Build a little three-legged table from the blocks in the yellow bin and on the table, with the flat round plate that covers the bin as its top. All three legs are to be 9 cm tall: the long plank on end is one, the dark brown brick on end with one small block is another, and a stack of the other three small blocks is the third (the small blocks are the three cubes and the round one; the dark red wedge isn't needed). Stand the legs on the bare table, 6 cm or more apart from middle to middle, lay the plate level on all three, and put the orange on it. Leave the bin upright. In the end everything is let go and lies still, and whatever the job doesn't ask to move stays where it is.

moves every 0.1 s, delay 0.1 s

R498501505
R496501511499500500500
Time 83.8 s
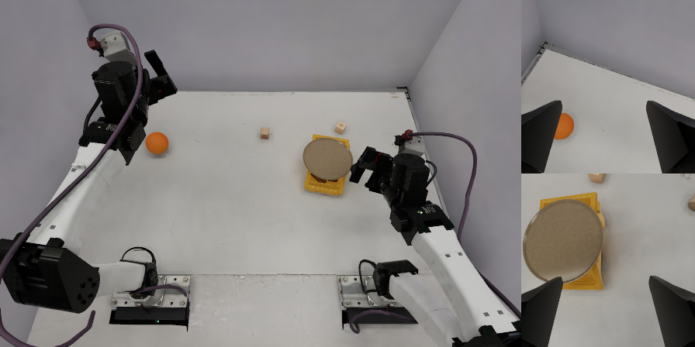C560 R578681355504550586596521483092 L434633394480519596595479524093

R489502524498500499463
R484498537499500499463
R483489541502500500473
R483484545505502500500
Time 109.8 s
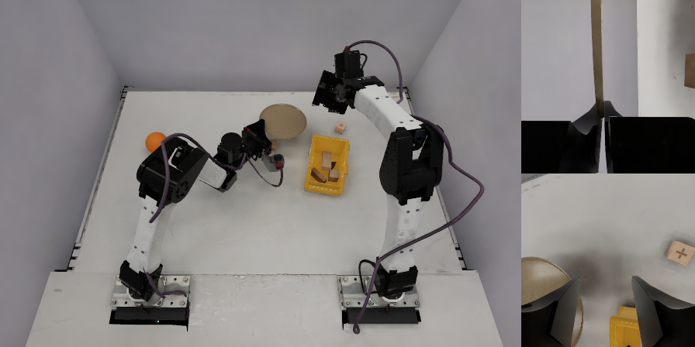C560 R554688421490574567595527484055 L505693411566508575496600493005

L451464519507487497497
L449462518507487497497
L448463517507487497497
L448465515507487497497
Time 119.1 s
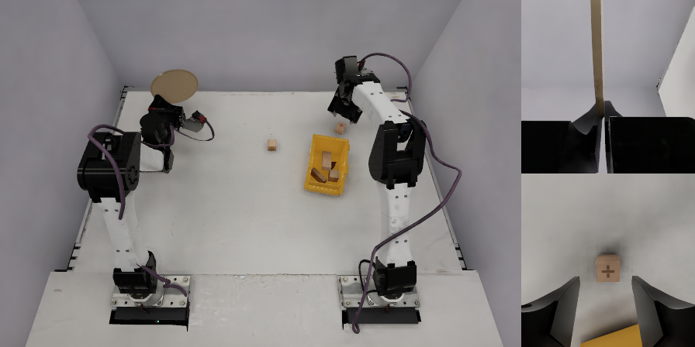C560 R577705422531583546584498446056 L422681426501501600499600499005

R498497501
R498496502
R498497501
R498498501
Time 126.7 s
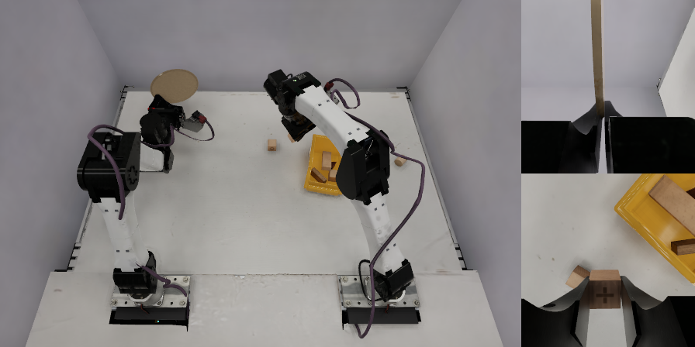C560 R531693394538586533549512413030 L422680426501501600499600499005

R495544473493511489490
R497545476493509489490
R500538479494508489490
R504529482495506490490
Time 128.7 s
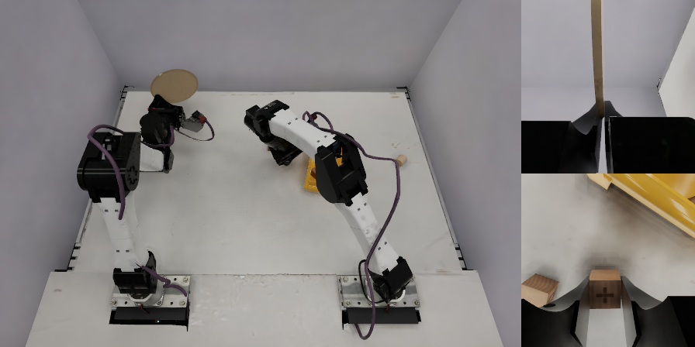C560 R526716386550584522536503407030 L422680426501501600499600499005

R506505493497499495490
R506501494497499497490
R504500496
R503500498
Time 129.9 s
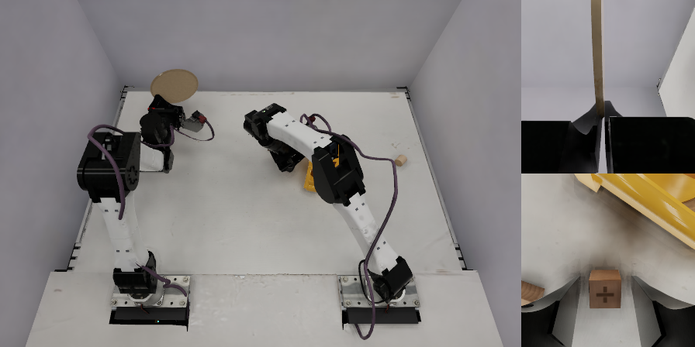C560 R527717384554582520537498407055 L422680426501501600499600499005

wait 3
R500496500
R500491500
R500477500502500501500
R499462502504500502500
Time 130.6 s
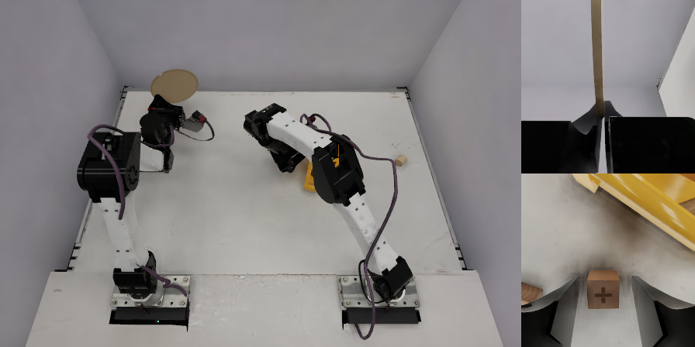C560 R528717383555582519537496407055 L422680426501501600499600499005

R500442504506498505500
R500423505509496508500
R500430505509497508492
R504432503505493508492
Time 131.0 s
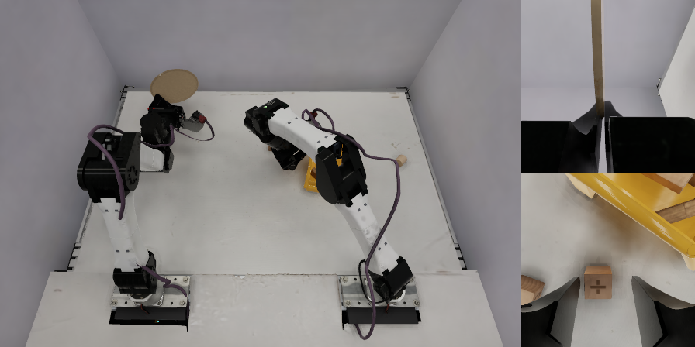C560 R528709383553582521539498408055 L422680426501501600499600499005

R510445500499489507494
R516462499493485505500
R520470498490482506500
R521474496490478507500
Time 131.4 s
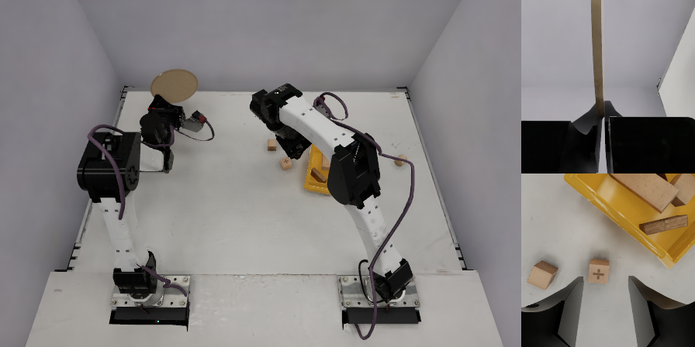C560 R532697383549584524548497412048 L422680426501501600499600499005

R519478495492475509500
R515479499497473512500
R511478504501471514500
R509479508504471514500
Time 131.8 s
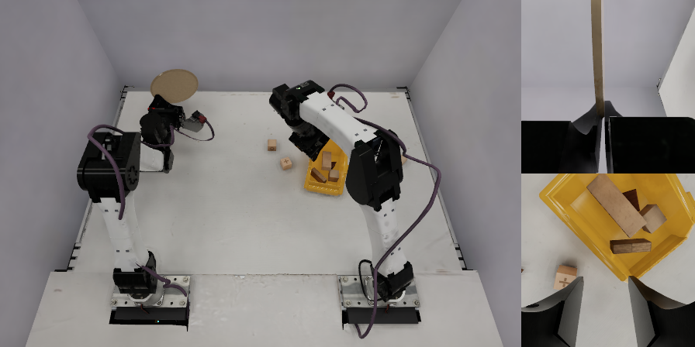C560 R542695378543588520565485425048 L422680426501501600499600499005

R507480512506471513500
R506483514508471512500
R507485515509471511500
R508487515511471509500
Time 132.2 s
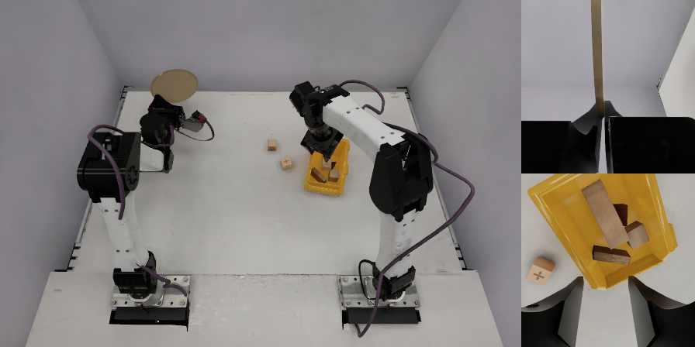C560 R551694375531591526584487447048 L422680426501501600499600499005

R508487517513471509500
R506489519514473508500
R502489521515475507500
R498488523515480507500
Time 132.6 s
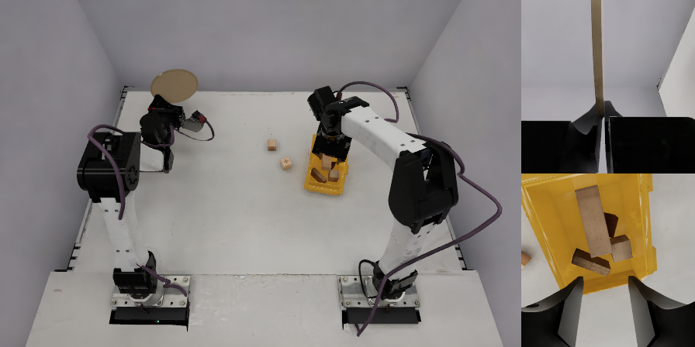C560 R557696374523592533593489465048 L422680426501501600499600499005

R494489522514484507500
R492488522513488507500
R491487520512491508500
R490488519511494508500
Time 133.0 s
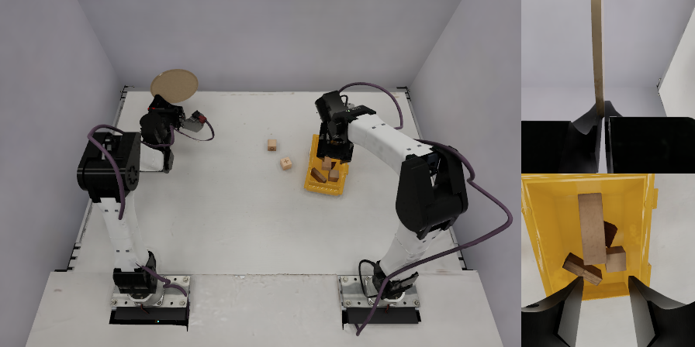C560 R560698375519591538597489478048 L422680426501501600499600499005

R490489518511496508500
R489487518511498508500
R489487517510499508500
R489486517510499508500
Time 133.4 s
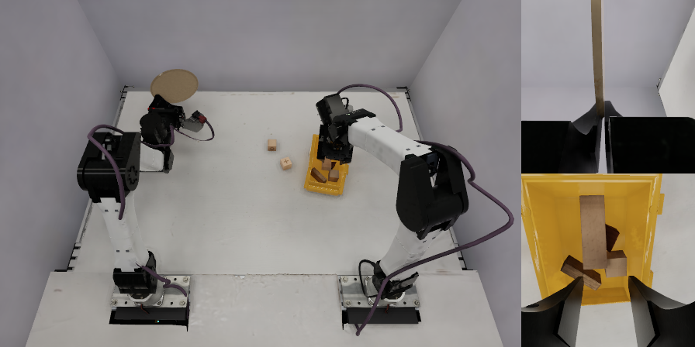C560 R560700375517590539598490481048 L422680426501501600499600499005

R489485516510499508500
R490485515510499508500
R490485515509499507500
R490484515509499508500
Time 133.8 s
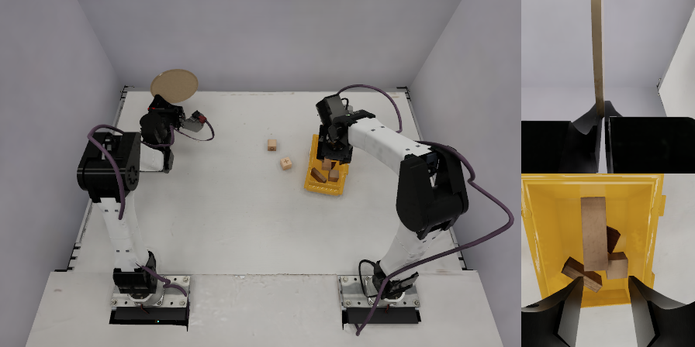C560 R560701375517590540598490481048 L422680426501501600499600499005

R490483516509499508500
R491483515509499507500
R493486512507499505500
R495492508505499503500
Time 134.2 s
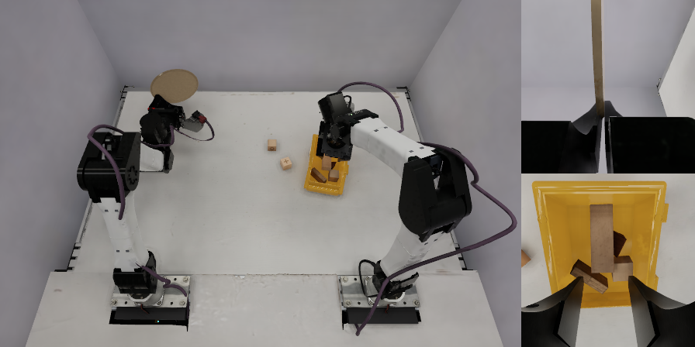C560 R558697378512588546598497481048 L422680426501501600499600499005

R497499504
R499502501
R500502499
R501503498
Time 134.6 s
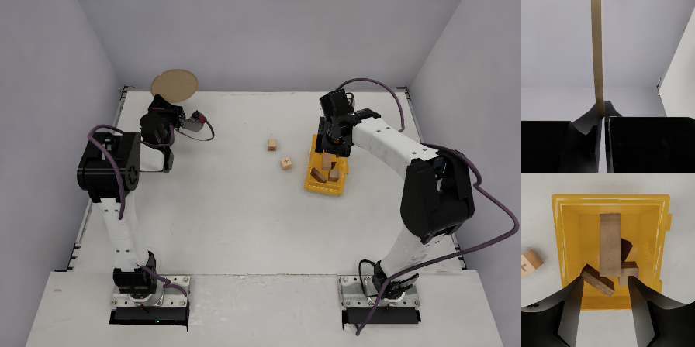C560 R557696380510587548598499482048 L422680426501501600499600499005

R501503498
R501503498
R501503498
R501503498
R501503498
R501502498
R501502499
R501501499
R501501499
R501501499
R501501499
R501501499
hold
R500504500
R499507501499500501500
R500514502498501502500
R501522503497501502500
R501527505496501503500
R501528506497501503500
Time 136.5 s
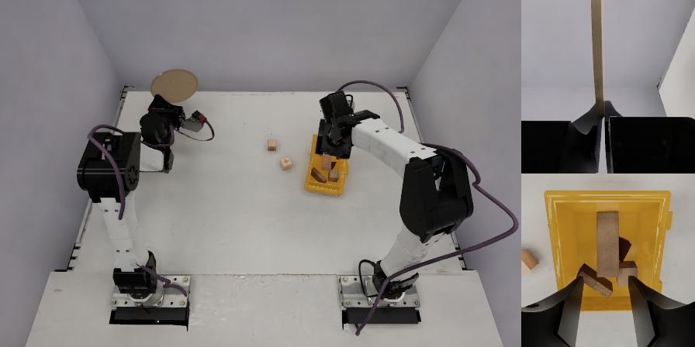C560 R558699379510588546598498482048 L422680426501501600499600499005

R499520506499501503500
R497515506
R496512507502500503500
R496511507502500503500
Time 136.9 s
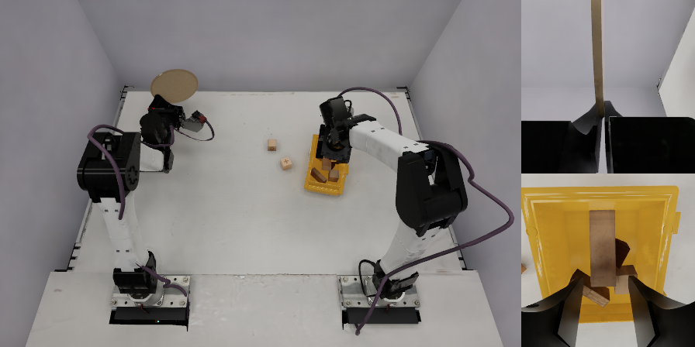C560 R559705379511589543598498481048 L422680426501501600499600499005

R496513505
R497513504
R497513504500500502500
R497513503
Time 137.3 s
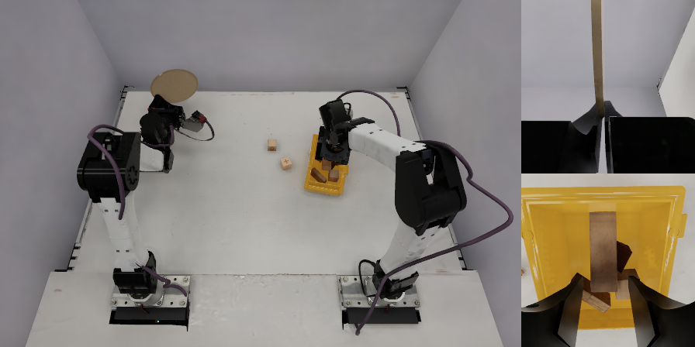C560 R559707379511589544598498481048 L422680426501501600499600499005

R497512502499500502500
R497510502
R497507503
R497506504
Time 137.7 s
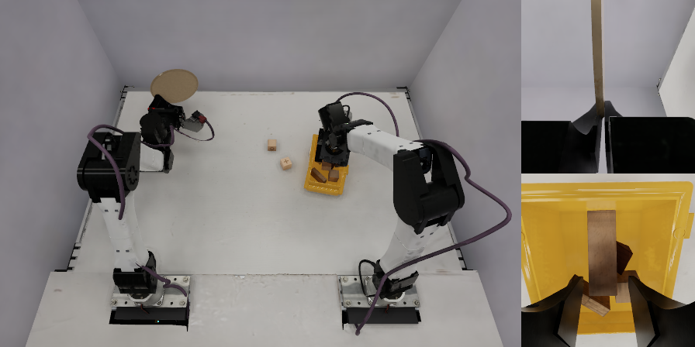C560 R559709379511590543598497481048 L422680426501501600499600499005

R497505503
R497505503
R497505503
R498505503
R499503502
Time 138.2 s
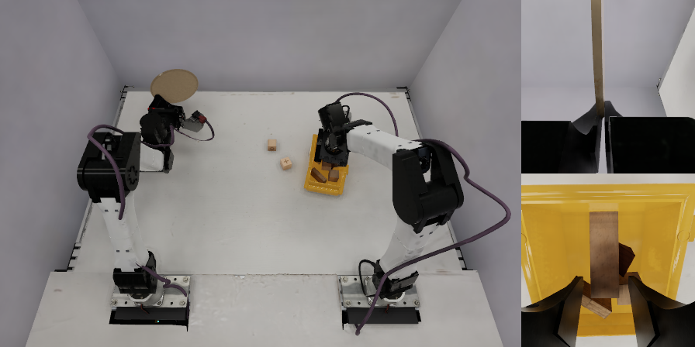C560 R558710379510590543598499481048 L422680426501501600499600499005

hold
hold
hold
hold
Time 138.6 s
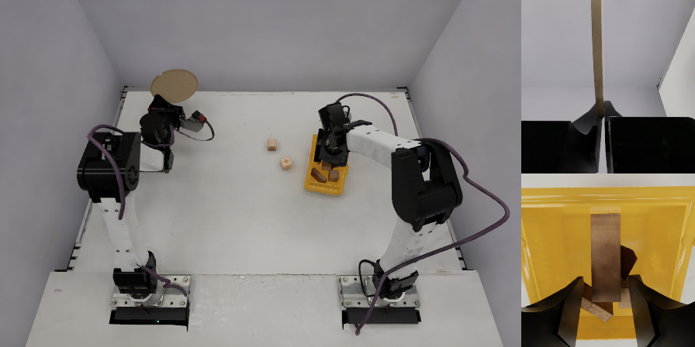C560 R558711380509590543598499481048 L422680426501501600499600499005

hold
R500499500500500500470
R500499500500500500470
R500499500500500500478
R500499500500500500488
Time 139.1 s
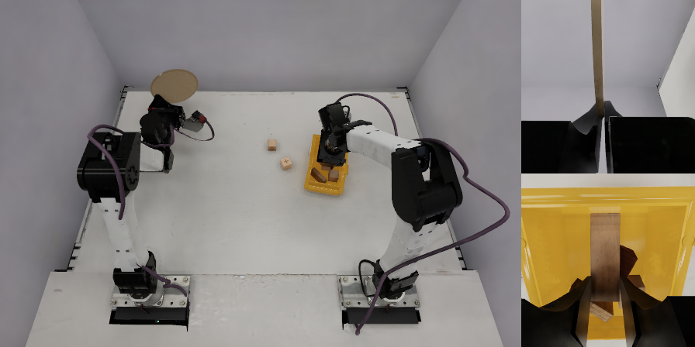C560 R558711380509590543598500481030 L422680426501501600499600499005

R500499500500500500488
R500499500500500500488
R501496496498500499490
R502493493497500499490
R502477493497500499490
R502460493497500499490
R501436495498498497490
R499416500500496497490
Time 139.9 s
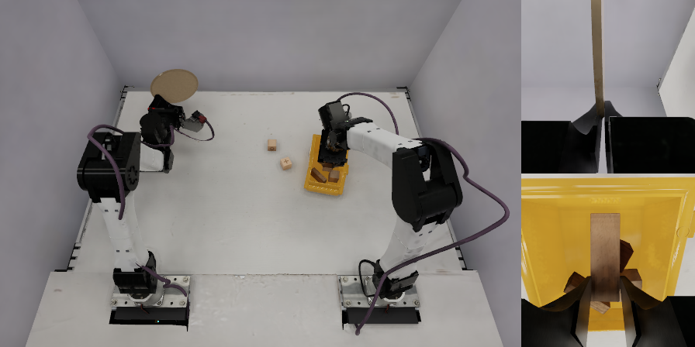C560 R559708378510592539598497481030 L422680426501501600499600499005

R496418501501489493490
R495431497500482489490
R494458490496476484490
R492475488494472481490
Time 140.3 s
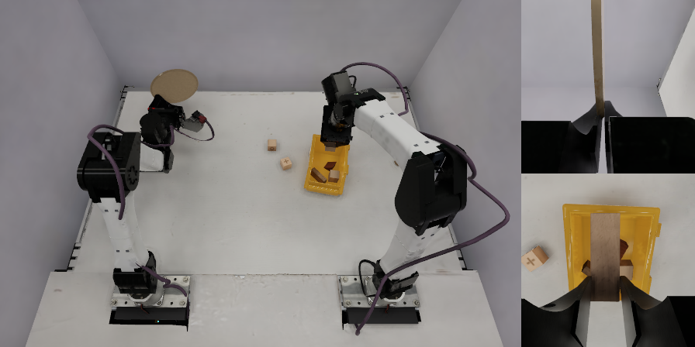C560 R556685382509590543599494491030 L422680426501501600499600499005

R491484491493470479490
R492490495493469478490
R493494497493469477490
R493493498493469477490
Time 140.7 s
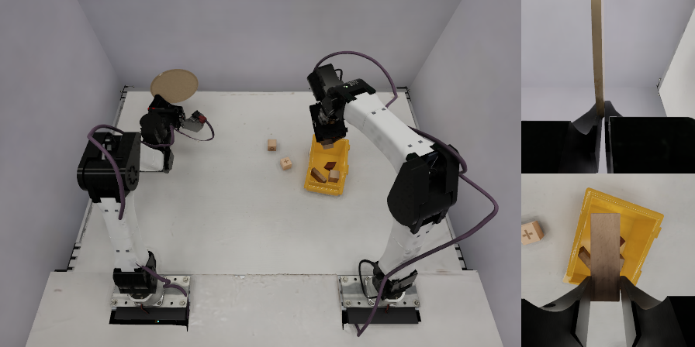C560 R552682381511591541596479521030 L422680426501501600499600499005

R493491500494469477490
R492488501495468477490
R491489501495468477490
R490490501495468477490
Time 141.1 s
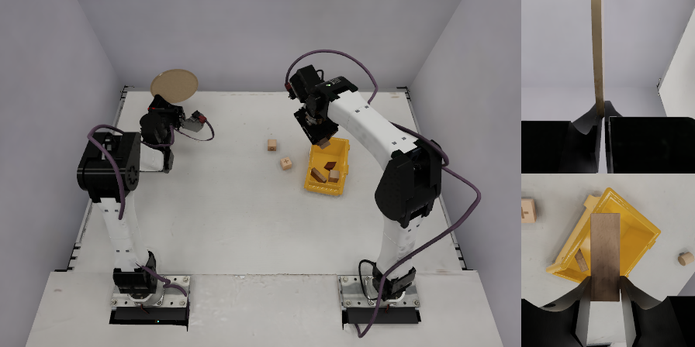C560 R548681381515590540580466549030 L422680426501501600499600499005

R489492502495468477490
R488495503495468477490
R487497503495468476490
R486497504495469476490
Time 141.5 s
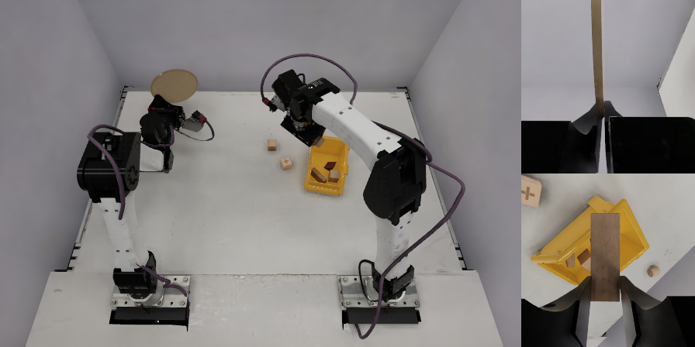C560 R543681382518590540555457571030 L422680426501501600499600499005

R484497505495469477490
R483496505495469477490
R482496504495468477490
R480496504495468476490
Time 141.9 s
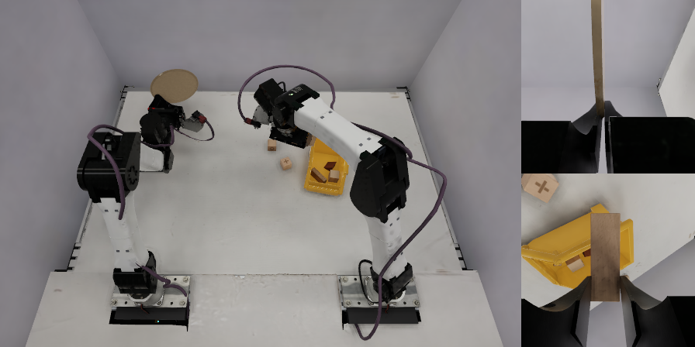C560 R538683383522589541528454584030 L422680426501501600499600499005

R478496503495468476490
R477496504495468476490
R477496503495469476490
R476496502495469476490
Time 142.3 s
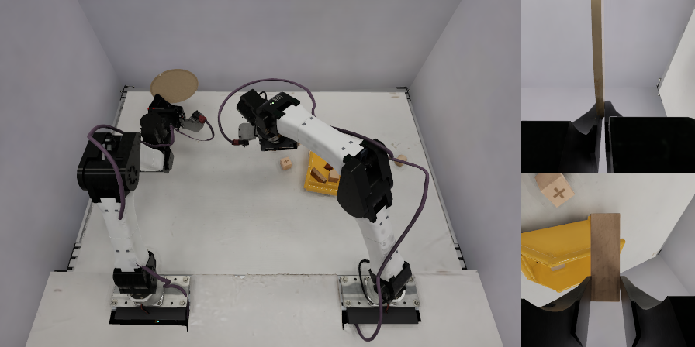C560 R531684384525587543493458590030 L422680426501501600499600499005

R474496502495469475490
R473496500495469475490
R472497499495469474490
R472497498495469474490
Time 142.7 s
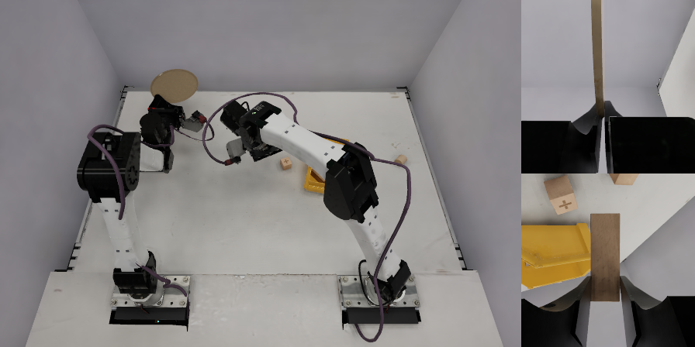C560 R520686385528584546457468584030 L422680426501501600499600499005

R470501497495469474490
R469505497495469474490
R469515495495469473490
R469523495495470474490
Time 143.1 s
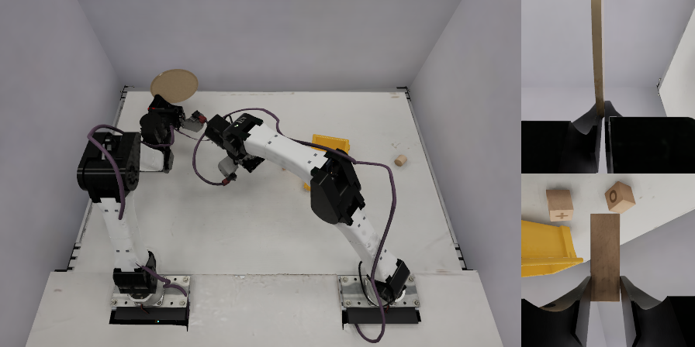C560 R510690384530582549430484569030 L422680426501501600499600499005

R475524496497476478490
R481523498498481483490
R491515500500488488490
R497508501501493491490
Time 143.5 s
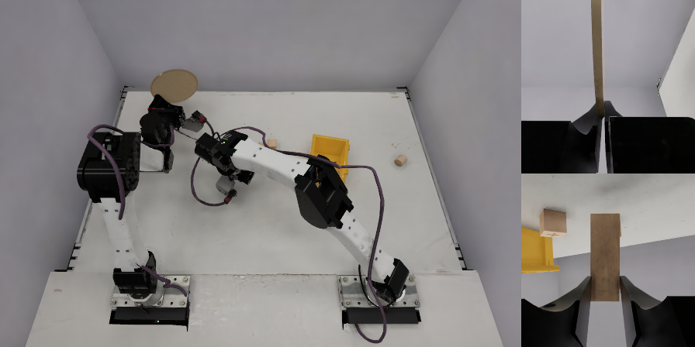C560 R504698383531580551417497555030 L422680426501501600499600499005

R499502501502496493490
R500500500502497494490
R500500499502497494490
R501500499502498494490
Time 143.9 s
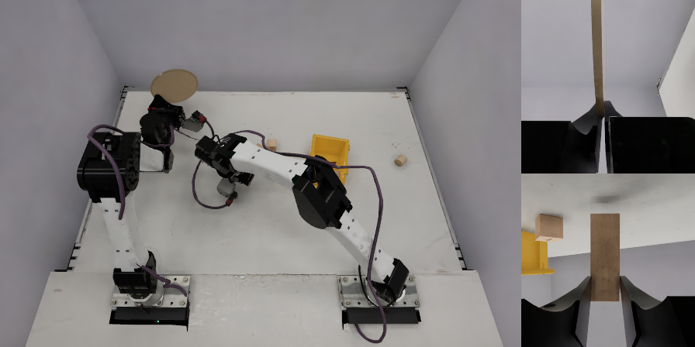C560 R503699383531580552415499553030 L422680426501501600499600499005

R501500498502498494490
R502499498502498494490
R501500497501498495490
R501500497500498496490
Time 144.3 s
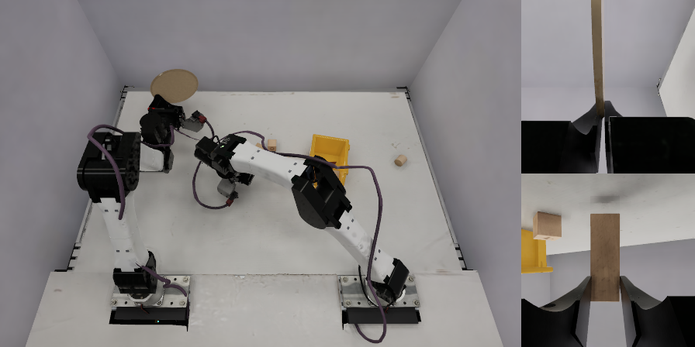C560 R503699384532578553415500552030 L422680426501501600499600499005

R501500498
hold
hold
hold
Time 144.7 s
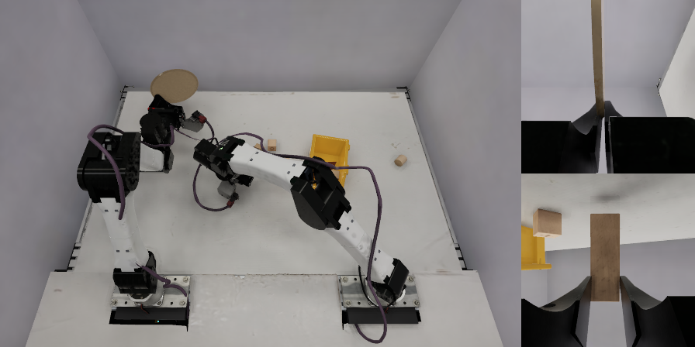C560 R503699383533577554414501551030 L422680426501501600499600499005

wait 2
R501501500500501500490
R500501499501501499490
R500503499502500498490
R500503499504500497490
R499504499504500498490
R497505499504501499490
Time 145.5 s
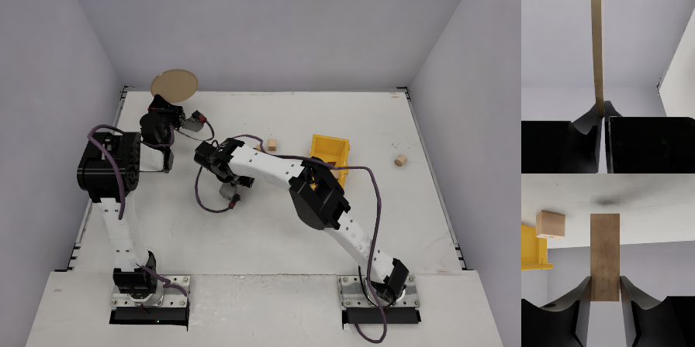C560 R504700383536576555414505551030 L422680426501501600499600499005

R496506500503501501490
R497507501503501501490
R497506502503501502490
R497505501503501503490
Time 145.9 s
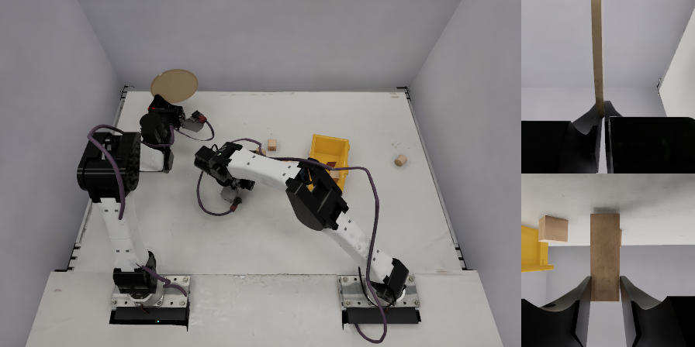C560 R504703382538574555414507550030 L422680426501501600499600499005

R496507501503501503490
R496507501502501503490
R496508501501501503490
R496508500501501503490
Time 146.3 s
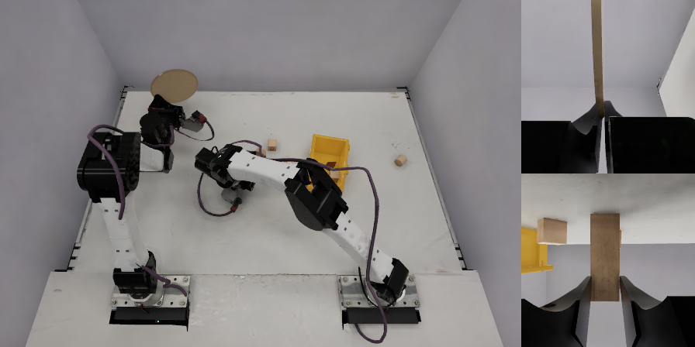C560 R504704383538573557414506550030 L422680426501501600499600499005

R497508500500501503490
R500500500500500500490
hold
hold
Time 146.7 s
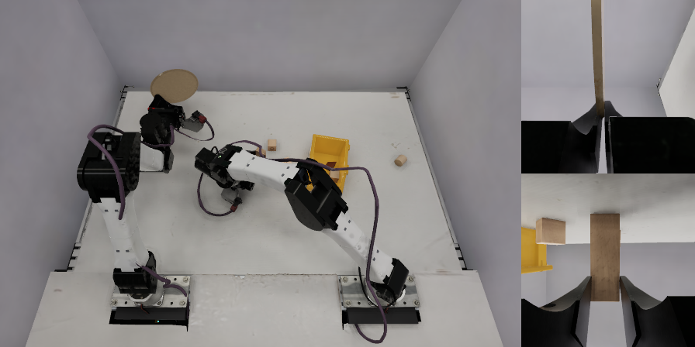C560 R504704383538573557414506550030 L422680426501501600499600499005

hold
R499500501500500501526
R499500501500500501526
R499500500500500501523
hold
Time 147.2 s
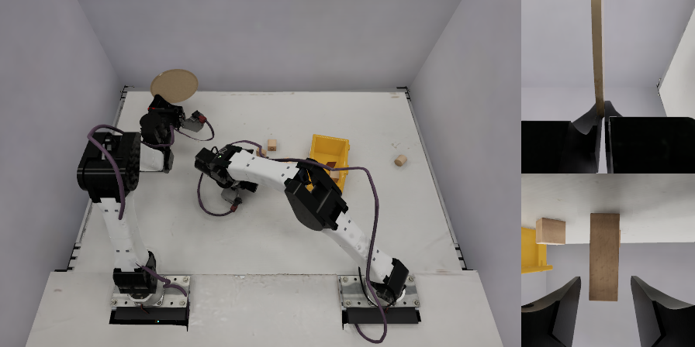C560 R504704383538573557414506550054 L422680426501501600499600499005

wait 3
R499496500
R500492500
R500479500
R499465500
R503454501500503503500
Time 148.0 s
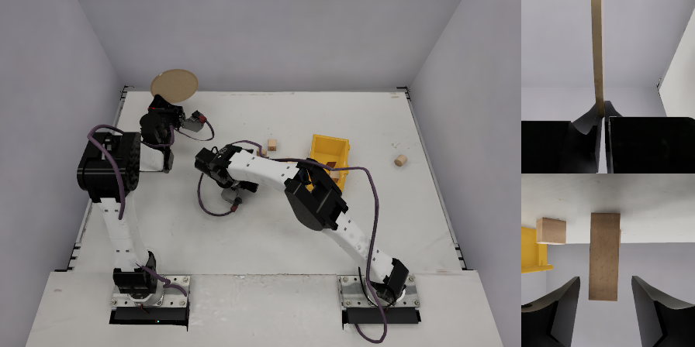C560 R504702383539573557414507550055 L422680426501501600499600499005

R508447502500505506500
R520456501499510511500
R529466499498514515500
R535471501499518519476
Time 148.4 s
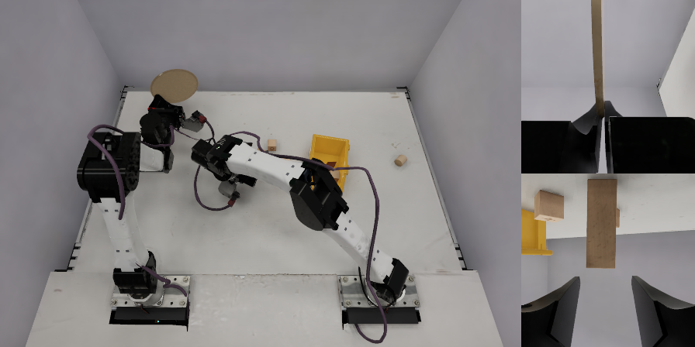C560 R504695383538574556415504552055 L422680426501501600499600499005

R538475502499521522476
R534481501500522523482
R530486499500522524500
R526488497500521525500
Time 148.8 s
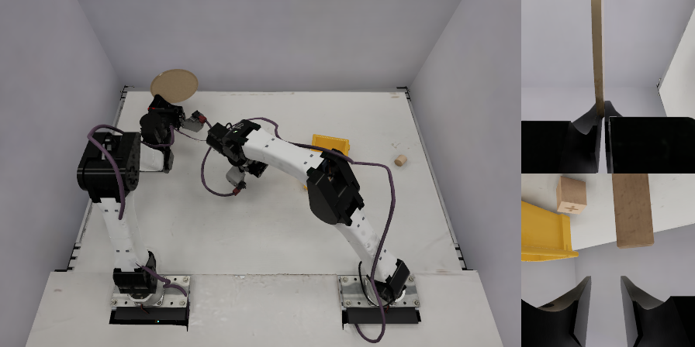C560 R516691384537580547426495567032 L422680426501501600499600499005

R524488497501522526500
R522486497502522527500
R520486498503522527500
R518487498502522526500
